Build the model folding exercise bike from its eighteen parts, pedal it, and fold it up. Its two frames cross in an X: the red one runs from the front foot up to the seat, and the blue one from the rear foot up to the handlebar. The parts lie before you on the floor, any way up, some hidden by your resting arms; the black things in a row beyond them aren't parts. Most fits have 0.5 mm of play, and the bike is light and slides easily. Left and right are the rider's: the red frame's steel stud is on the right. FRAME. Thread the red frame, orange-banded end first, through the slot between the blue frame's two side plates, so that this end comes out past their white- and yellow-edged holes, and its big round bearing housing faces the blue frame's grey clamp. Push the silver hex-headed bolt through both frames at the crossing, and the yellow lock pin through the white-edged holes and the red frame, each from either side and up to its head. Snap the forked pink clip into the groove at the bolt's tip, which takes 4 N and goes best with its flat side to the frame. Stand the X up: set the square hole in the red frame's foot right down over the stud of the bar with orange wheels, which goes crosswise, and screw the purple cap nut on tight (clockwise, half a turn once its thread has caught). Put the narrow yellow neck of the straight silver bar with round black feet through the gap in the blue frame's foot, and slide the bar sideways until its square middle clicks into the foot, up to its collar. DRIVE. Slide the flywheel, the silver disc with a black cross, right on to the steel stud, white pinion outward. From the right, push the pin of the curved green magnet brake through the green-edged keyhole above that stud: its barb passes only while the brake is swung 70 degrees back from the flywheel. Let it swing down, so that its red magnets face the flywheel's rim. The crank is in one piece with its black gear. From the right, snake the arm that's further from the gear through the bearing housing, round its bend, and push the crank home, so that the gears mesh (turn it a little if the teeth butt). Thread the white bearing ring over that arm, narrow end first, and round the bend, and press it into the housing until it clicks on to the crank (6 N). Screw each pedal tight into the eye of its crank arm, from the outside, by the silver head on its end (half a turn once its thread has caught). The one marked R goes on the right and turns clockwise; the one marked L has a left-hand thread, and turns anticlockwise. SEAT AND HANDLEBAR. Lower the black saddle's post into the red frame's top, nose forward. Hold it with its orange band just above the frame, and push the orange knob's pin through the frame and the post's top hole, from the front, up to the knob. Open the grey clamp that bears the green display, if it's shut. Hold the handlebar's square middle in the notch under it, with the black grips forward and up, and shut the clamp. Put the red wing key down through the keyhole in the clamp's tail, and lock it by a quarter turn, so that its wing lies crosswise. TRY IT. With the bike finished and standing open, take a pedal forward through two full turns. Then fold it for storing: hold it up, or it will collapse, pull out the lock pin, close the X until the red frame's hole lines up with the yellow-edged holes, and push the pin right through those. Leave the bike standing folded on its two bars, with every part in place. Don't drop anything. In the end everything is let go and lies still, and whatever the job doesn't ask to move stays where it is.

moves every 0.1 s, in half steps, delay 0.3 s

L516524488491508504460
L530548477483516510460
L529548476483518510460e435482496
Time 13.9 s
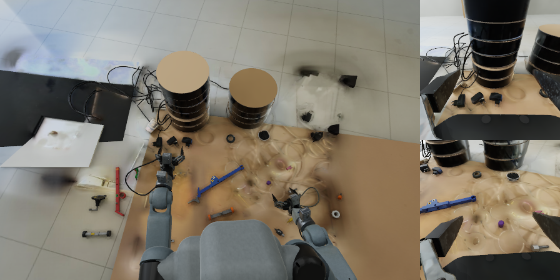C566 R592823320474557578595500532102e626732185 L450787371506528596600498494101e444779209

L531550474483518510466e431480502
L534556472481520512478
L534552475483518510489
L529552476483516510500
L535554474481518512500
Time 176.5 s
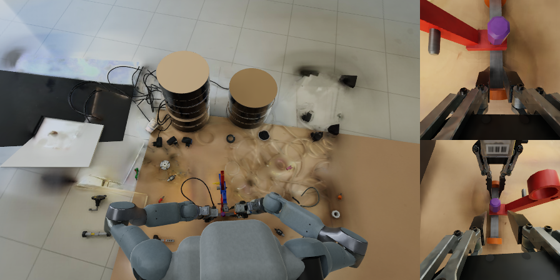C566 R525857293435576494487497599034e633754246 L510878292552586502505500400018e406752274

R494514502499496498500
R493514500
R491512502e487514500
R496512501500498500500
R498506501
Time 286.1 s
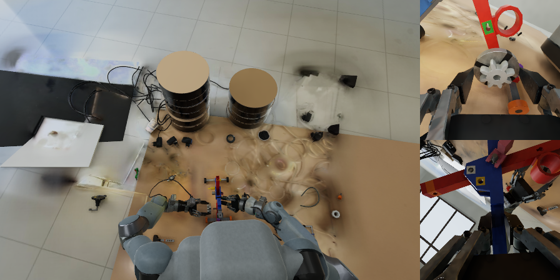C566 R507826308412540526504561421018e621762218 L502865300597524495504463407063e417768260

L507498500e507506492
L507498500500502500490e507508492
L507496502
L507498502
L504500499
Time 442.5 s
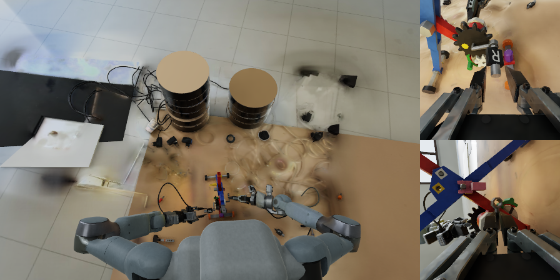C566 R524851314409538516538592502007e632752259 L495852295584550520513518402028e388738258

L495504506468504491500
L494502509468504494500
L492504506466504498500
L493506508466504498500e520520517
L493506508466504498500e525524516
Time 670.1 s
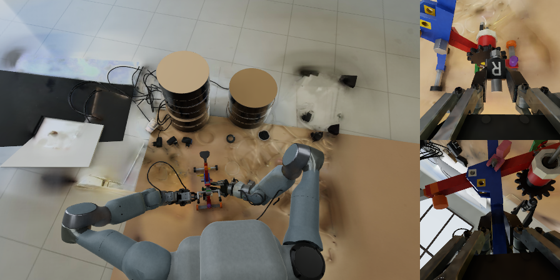C566 R494825327413543525508561421018e588708324 L482843314570570516511512401025e384720267

L503498490
L502498493
L502498493
L502500493
L502500496
L502500496
L502500496
L502500496
L502500496
L502500496
L502500496
L502500496
L502500496
L501502492
L502504489
L501508484
L501512482
L502518479
L502522479
L498526481
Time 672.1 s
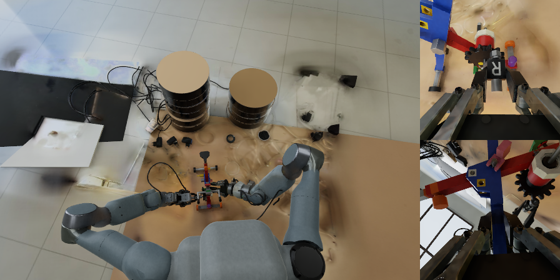C566 R494825327413543525508561421018e588708324 L483844313570569516511512401025e384721266

L499526486
L497528490
L496530495
L494530499
L495530504
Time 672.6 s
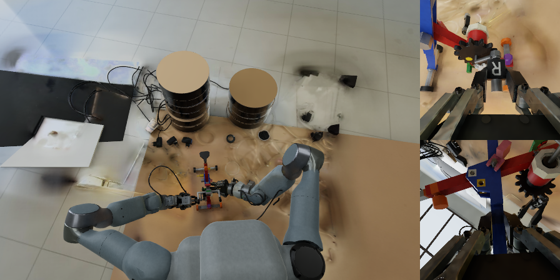C566 R494825327413543525508560421018e588708324 L483848310571569516511512401025e385723267

L493528510
L491528514
L490524517
L490522520
L491520522
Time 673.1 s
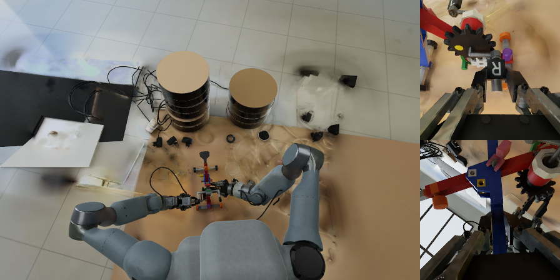C566 R494825327413543525508560421018e588708324 L483854310571569515510511401025e387727269

L492518523
L492514523
L494512525
L494510525
L492510526
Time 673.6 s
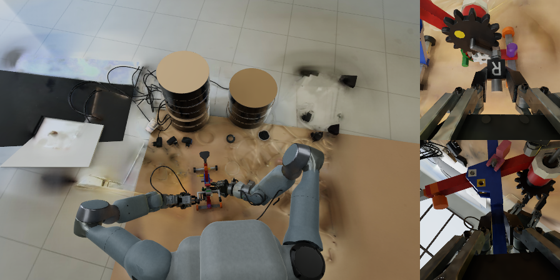C566 R494825327413543525508560421018e588708324 L482858312571569514509510401025e390729271

L493508528
L493506528
L494504529
L497504530
L496504528
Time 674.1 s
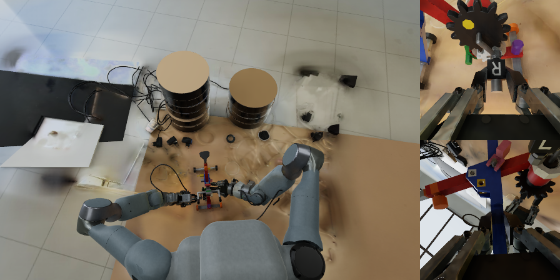C566 R494825327413543525508560421018e588708324 L482860315571569514509510401025e391731273

L498502527
L497500522
L497500520
L498500517
L498498517
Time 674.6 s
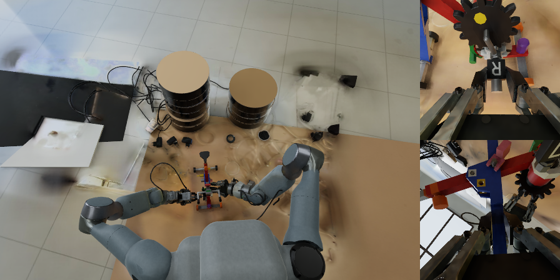C566 R494825327413543525508560421018e588708324 L482861317571569514509510401025e392732274

L498498517
L498500517
L498500517
L498500517
L498498517
L498498517
L498500514
L498500514
L498498514
L500498513
L498500514
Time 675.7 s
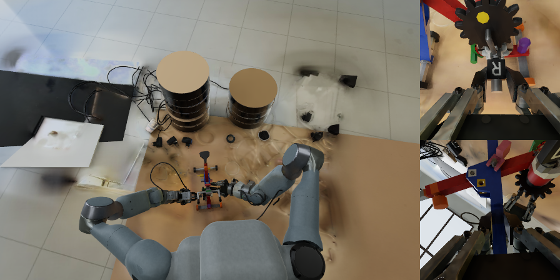C566 R494825327413543525508561421018e588708324 L482861318571569514509510401025e392732274

L498500514
L500498513
L498498511
L498498511
L498498511
L498498511
L498498511
L499498508
L499500506
L501500504
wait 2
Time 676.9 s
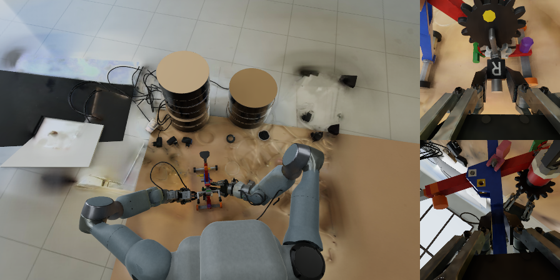C566 R494825327413543525508561421018e588708324 L482861319570570515510511401025e392732274

L498500501
hold
L498500501500500500515
L498500501500500500515
L500500500500500500512
hold
L498502497
L498502497
hold
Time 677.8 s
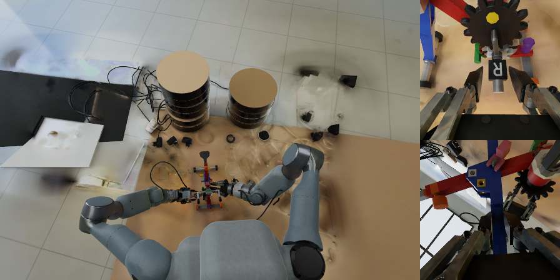C566 R494825327413543525508561421018e588708324 L482861319570569515510511401038e392731274

L468468491
L436436485
L446408501506502498486
L484394515511504494486
L506384525513504490491
L506386531514502489500
L507392542518504487500
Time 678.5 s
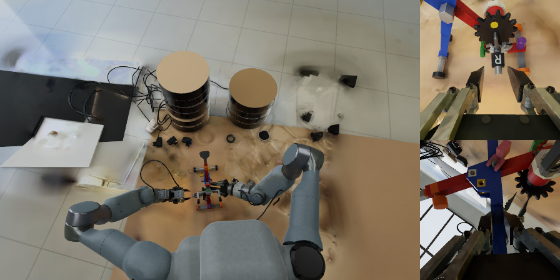C566 R494825327413543525508561421018e588708324 L473847319571569516510513401031e385721267

L508398551524506485500
L506454561528506484500
L503506558525506484500
L496530535514504492500
L502532523506500498500e514536512
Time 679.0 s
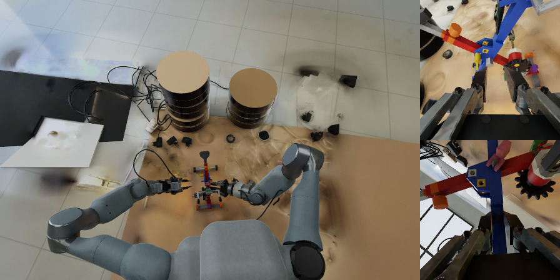C566 R494825327413543525508561421018e588708324 L475820330580556524508529405025e380713260

L515528516e513534510
L520526510502500499500
L512522509
L509518506
L509514506502500499500
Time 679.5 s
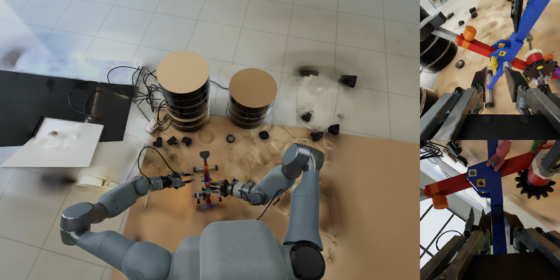C566 R494825327413543525508561421018e588708324 L479824338584547527508539408025e384720266

L508514504
L507516502
L507514502
L505512504e505518496
L501510502e502514493
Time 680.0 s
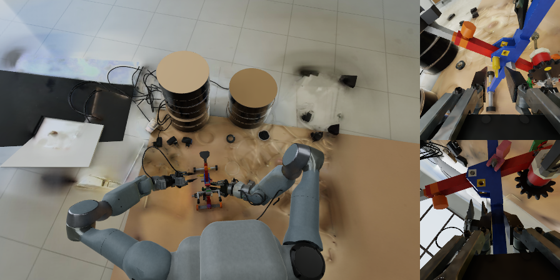C566 R494825327413543525508561421018e588708324 L482827340584546528509540409025e386724268

L499508498
L498506497
L498506497
L496504498
L496504498
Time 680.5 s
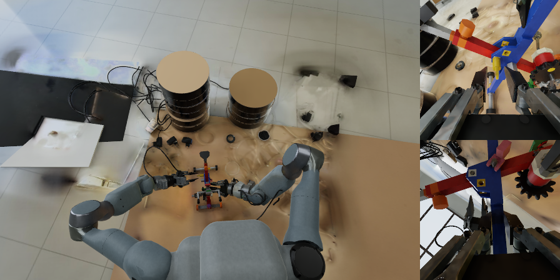C566 R494825327413543525508561421018e588708324 L483829340584546528509540409025e387726269

L497504500
L497504500
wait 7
L510506503503500500500
L519510506504500499500
L521510504
L514508505504500499500
L510506507
L508504504
L509504506
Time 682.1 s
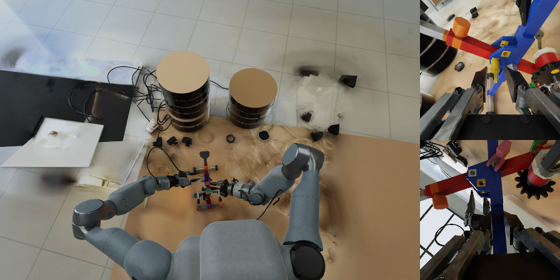C566 R494825327413543525508561421018e588708324 L486831341584545529508542410025e388728270

L509506506e505516496
L508504504e504516492
L505502504
L502500503
hold
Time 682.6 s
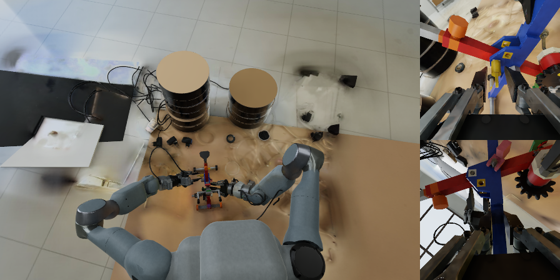C566 R494825327413543525508561421018e588708324 L489832342584545529508543410025e390731270

L500500500500500500474
L500500500500500500474
L500500500500500500484
L498500501500500500487
L498500501500500500487
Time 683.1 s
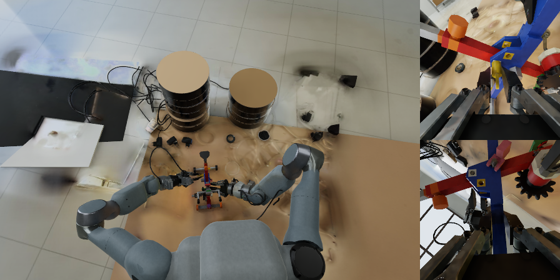C566 R494825327413543525508561421018e588708324 L489833342584545529509543410014e390732270

L500500500500500500487
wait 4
L496500501
R502498499 L490500500
L482500499
L474500499
L464500499
L464500499
L470500500
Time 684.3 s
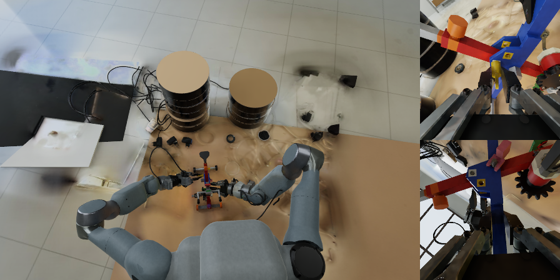C566 R494825327413543525508561421018e588707324 L488833342585545529508543410013e390732270

L474502502e494504482
L474502502e494506482
L476502501
L486500501
L489498498
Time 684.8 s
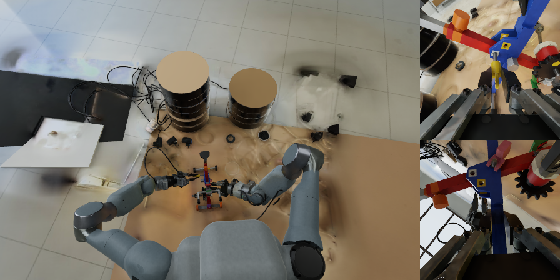C566 R494825327413544525508561421018e588707324 L483832341585545529508543410013e388731267

L487498500
L490500500
L494498499
hold
hold
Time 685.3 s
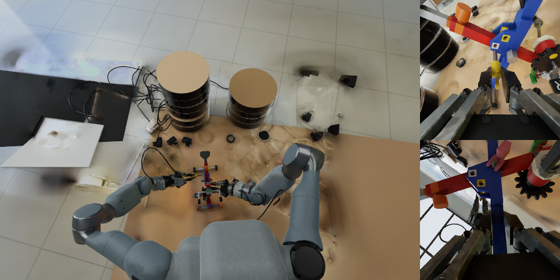C566 R495825327414544525508561421018e588707324 L479833341584545529508543410013e388731266

hold
hold
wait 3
R499496506497500500490 L500496507494500499490
R497492510494500499490 L500492513489500498490
R497486520490500497490 L497488522490500500490
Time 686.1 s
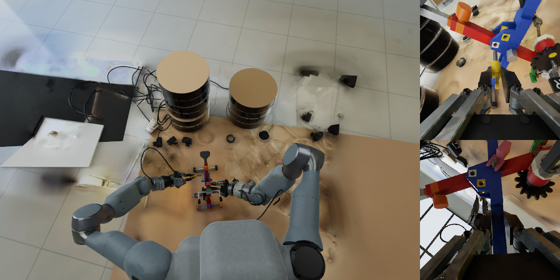C566 R495825327414544525508561421018e588707324 L479833341584545529508543410013e387731266

R496482525489500498490 L498490521490500500490
R496480531486500498490e528474494 L498490521489500498490
R495478534484498499490e536476491 L497492520487500500490
R496474538486500501490 L497492520487500500490e506508505
R496478538486500498490 L498490521487500500490e507510502
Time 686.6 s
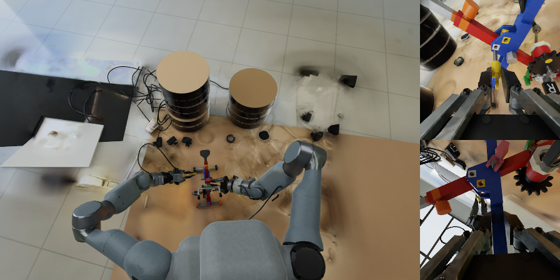C566 R494823330414547521509554416018e588702324 L479830344585546525509534406013e388730268

R493478538486500498490 L500490523489498498490
R493480538487498500490e534494489 L498490521489498498490
R495482536487498500490e544506485 L497490520489500498490
R495482536488500501490 L498490521490500500490
R492488526493500500490 L498494517493500500490
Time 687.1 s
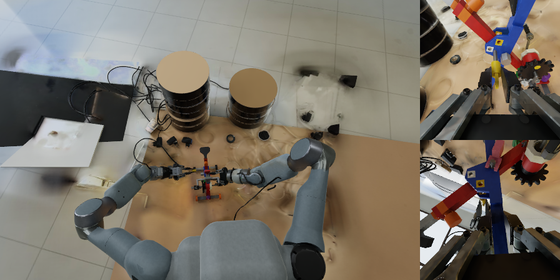C566 R494819338415551514509540409018e592696323 L478828348586547519510522403013e390731270

R495490524493500500490 L500494513494500499490
R496490521493500500490e526514491 L500496513493498500490
R496492518494498499490e532518489 L500496513494498502490
R495492516 L500494513496500501490e506510501
R495492514496500501490 L500494513494500499490e508514504
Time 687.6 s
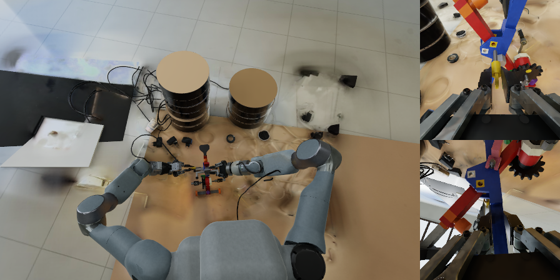C566 R493816345416553508510530405018e597696321 L478826351586548515510514401013e391731273

R497494512 L501494514492500499490
R496494511497498500490e515512494 L500496513492500499490
R496496508e515512494 L500496513
R496496505 L498500507
R498496501
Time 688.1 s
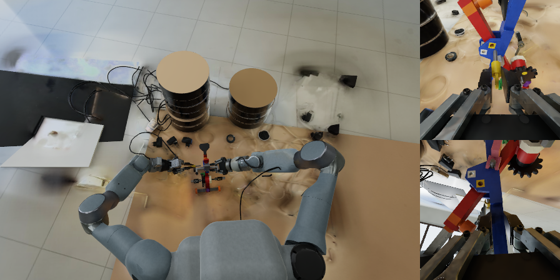C566 R493815348416554506510526404018e601698320 L478824353587549512510507401013e393732274

hold
hold
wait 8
L503500500
L504500499
L506500501
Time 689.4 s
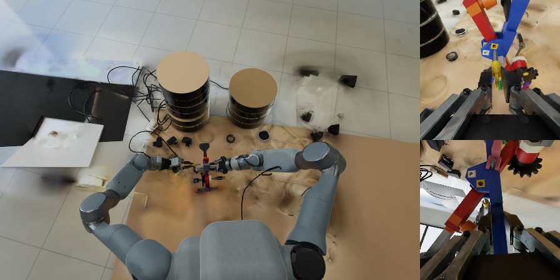C566 R493815348416554505511526404018e603699319 L478824354587549512510507401013e393732275

L506500501501498502490
L506500501
L506498498
L503500500
L503500500503500500490
L504502499
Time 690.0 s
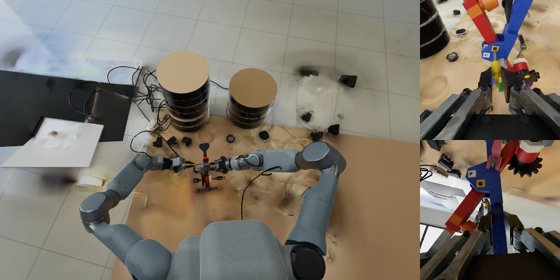C566 R493815348416554505511526404018e603699319 L479824355586549513511507401013e393732275

L505500496
L505502496
L506502498
L506502498
L508502497
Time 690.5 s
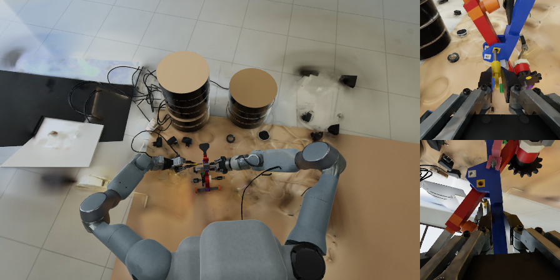C566 R493815348416554505511526404018e603699319 L480824355586549514511508401013e393732275

L508502497
L508502497
L508500497
L508500497
L508500497
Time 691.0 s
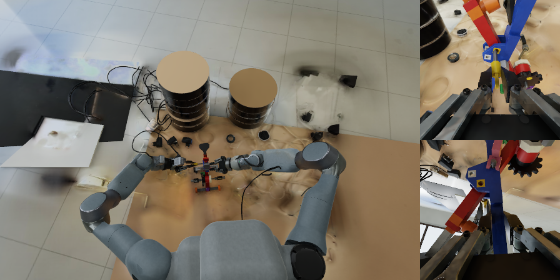C566 R493815349416554505511526404018e603699319 L481824356586549514511508401013e393732276

L508500497
L508500497
L506500495
L505500496
L505500496
L505500496
L505500496
L505500496
L505500496
L505500496
L505500496
L505500496
L505500496
L498498497
L492498496498502501490
L490498497
L488498501
L490500503
L490500503
L490498503
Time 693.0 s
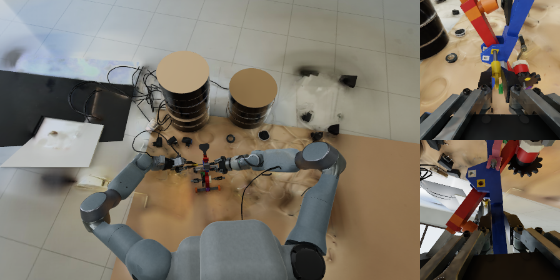C566 R493815348416554505511526404018e603699319 L481824355586549512510508401013e393732276

L490500503
L490500503
L490498503
L490500503
L490500503
L490500503
L490500503
L490500503
L492498503
L492500503
L495500504
L497500502
L497500502
L497500502
L497500502
L497500502
L497500502
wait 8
L499502498499498498490
L502502499
L503502498
L507500500
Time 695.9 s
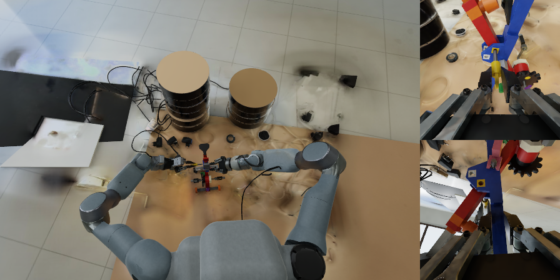C566 R493815348416554505511526404018e603699319 L480824355586549513510508401013e393732276

L509500498
L510500497
L510500497
L510500497
L508500497
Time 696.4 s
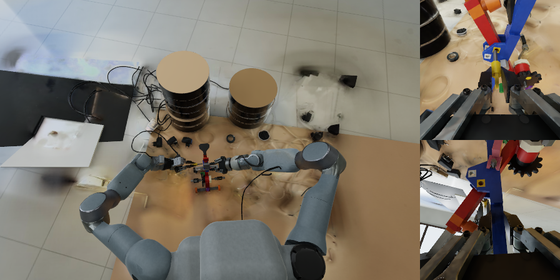C566 R493815348416554505511526404018e603699319 L480824355586549514512507401013e393732275

L508500497
L508500497
L508500497
L508500497
L508500497
L506500498
L504500499
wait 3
L501498502
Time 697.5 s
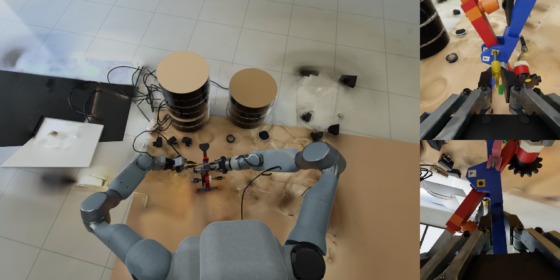C566 R493815349416554505511526404018e603699319 L482824355586549513511507401013e394732276

L506498501
L508500501
L510500503
L507500502
hold
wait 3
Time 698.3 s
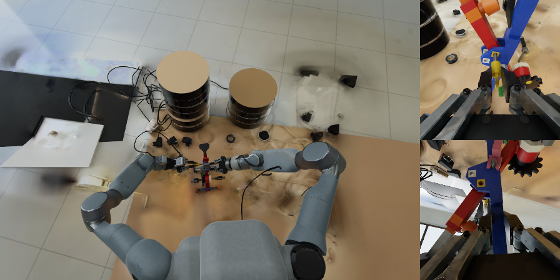C566 R493815349416554505511526404018e603699319 L483824355586549513511507401013e394733276

L506498501
L513496500
L516496501
L518496501
R496500498e511512494 L518494501
R493498498e512514493 L518494501
R495496496500500503490 L513494500
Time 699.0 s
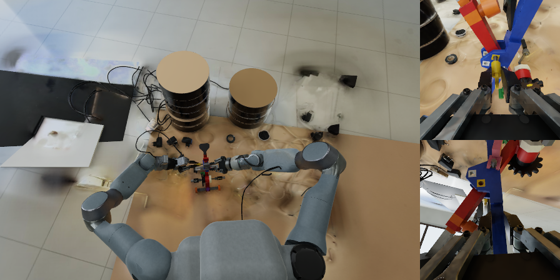C566 R493815349416554505511526404018e603700319 L485824355586550513512507401013e394733277

R494496495 L516494498
R491494494 L519492498
R491494494 L517492500
R490494493 L516492498
R490494493 L516492498
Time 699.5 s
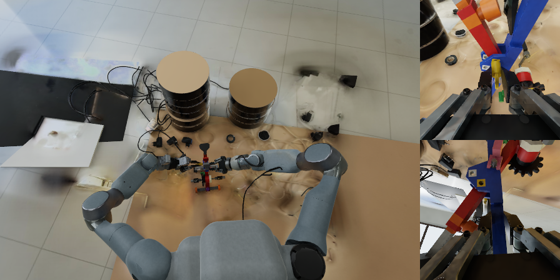C566 R493815349416554505510526404018e605701318 L487824356585550514512507401013e395733277

R490494493 L516492498
R490494493 L515492496
R490494493 L515492496
R490494493 L515492496
R490494493 L513492498
R490494493 L513492498
R490494493 L515492496
R490494493 L515492496
R490494493 L513492498
R490494493 L513492498
R490494493 L515492496
R490494493 L515492496
R490494493 L513492498
R494498495 L509494498
R499502498 L504498499
R500502497498500501490 L503498500
L503498498
L503498498
L503498498
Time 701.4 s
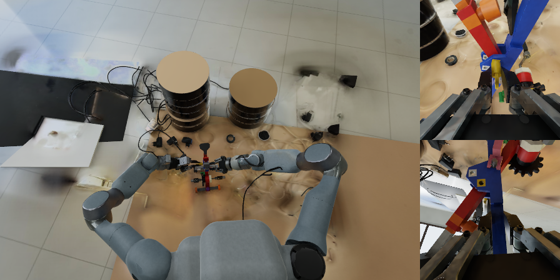C566 R493815349416553505510526404018e605701318 L488824356585550514512507401013e395733277

L503496498
L503496498
L503498498
L503498498
L503498498
L503496498
L503496498
L503498498
L503498498
L503498498
R496498498 L509494498
R492496496 L513492498
R490492493501498502490 L516490498499502498490
R487490492 L520488497498504497490
R487492492 L520490497
R488492494 L520490500
R489492496 L520490500
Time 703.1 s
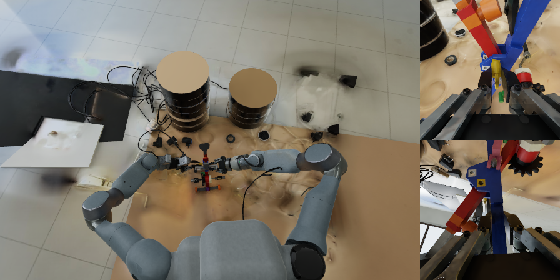C566 R492815349416554506510526404018e605701318 L487824356585550513512506401013e395733277

R489492496 L520490500
R489492496 L520490500
R489492496 L520490500
R489492496 L520488500
R489492496 L519488498
R489492496 L519490498
R489492496 L520490500
R489492496 L520488500
R489492496 L519488498
R489492496 L519490498
R489492496 L520490500
R489492496 L520488500
R493494498 L514492499
R497498500 L510494500502502499490
R502500503500500500490 L506496501
R502500503 L506496501
L506496501
L506496501
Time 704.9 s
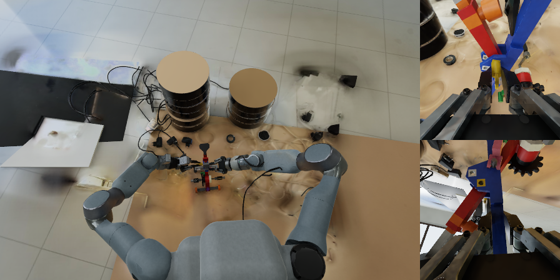C566 R492815349416553506510526404018e605701318 L488824356585550512511506401013e395733278

L506496501
L504496499
L503496500
hold
hold
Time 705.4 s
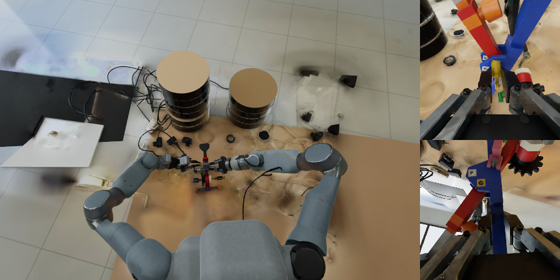C566 R492815349416553506510526404018e605701318 L488824356586550512510506401013e396733278

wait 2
R501502502 L500500500
R501504502 L497502500
R501504502500500500514 L497502500500500500514
R501504502500500500511 L498502501500500500514
R503504500500500500509 L500502500500500500511
R504504502 L492508499
R504504502 L490510500
R504504502 L490510500
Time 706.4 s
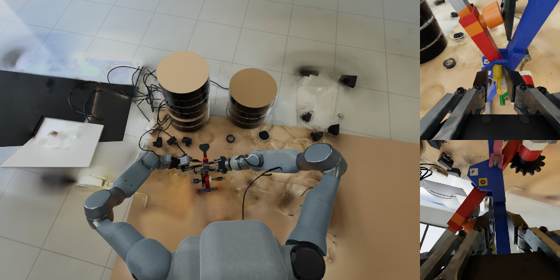C566 R492815348415553505510526404027e605701318 L489823356587549511509506401024e396733278

R505504504 L490508500
R504504502 L490508500
R504504502 L490510500
R510500503 L482506499
R517496502 L476502498
R534484502 L458492497
R547476500 L446484495
R560470500 L434476495
R566466498e563476460 L430472493
R568466497e568480454 L425470494
